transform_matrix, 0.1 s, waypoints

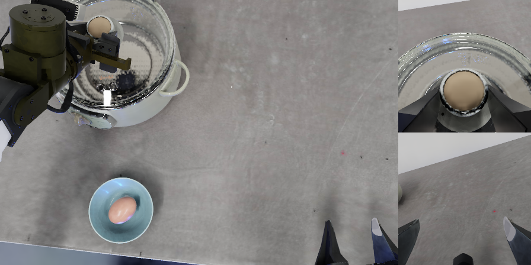R 236 -259 120, 95 20 -24, 11 -93 -34, 88. L 500 191 187, 73 -16 -66, -21 -98 0, 45. Camera 217 -10 782, 22 3 -98, 12 -99 0
right matrix: 0.296 0.111 0.949 0.236 -0.298 -0.933 0.202 -0.259 0.908 -0.343 -0.243 0.120; gripper: 0.088
left matrix: 0.648 -0.213 0.731 0.500 -0.142 -0.977 -0.159 0.191 0.748 -0.001 -0.664 0.187; gripper: 0.045

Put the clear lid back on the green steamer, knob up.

right matrix: 0.296 0.110 0.949 0.236 -0.298 -0.933 0.202 -0.259 0.908 -0.342 -0.243 0.120
left matrix: 0.673 -0.215 0.707 0.496 -0.148 -0.977 -0.156 0.190 0.724 0.000 -0.689 0.174; gripper: 0.000
